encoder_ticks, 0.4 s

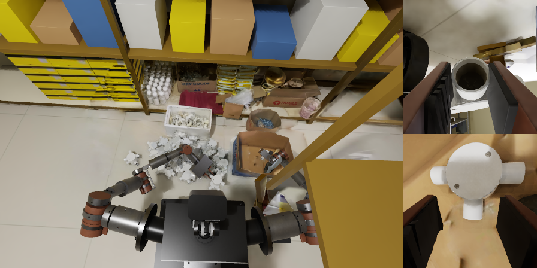R joints -72 49 55 -73 25 51 79, 547 -489 86, 47 -12 -88, -61 -76 -22, 41. L joints -119 -96 139 -62 -69 68 -97, 335 -50 212, -43 -65 -63, 80 -59 6, 24. Camera -89 23 1607, 47 0 -88, 3 -100 2
1228,2605,2677,1212,2329,2629,2941,41,693,952,3632,1344,1267,2818,943,24

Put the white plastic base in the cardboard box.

1308,2592,2593,1101,2390,2702,2840,42,690,952,3634,1345,1272,2817,942,0
